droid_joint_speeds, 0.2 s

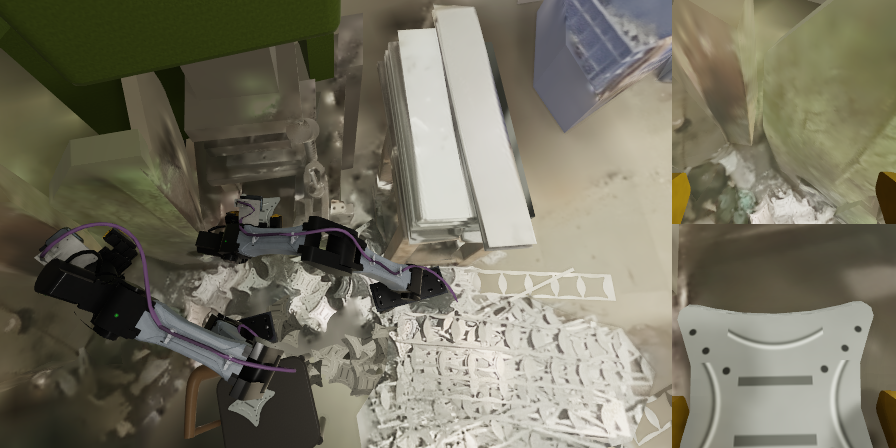R joints 66 133 105 -57 50 84, 303 116 760, 71 -27 -65, -35 -93 0, 93. L joints 50 51 66 -46 16 10, 211 433 1016, 73 45 -50, 52 -85 -1, 93. Camera -92 -11 1748, 30 -8 -95, -26 -97 0

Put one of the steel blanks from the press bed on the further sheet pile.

[0.00, 0.01, 0.00, 0.00, 0.00, 0.01, 0.00, 0.00, 0.00, 0.00, 0.00, 0.00, 0.00, 0.00]
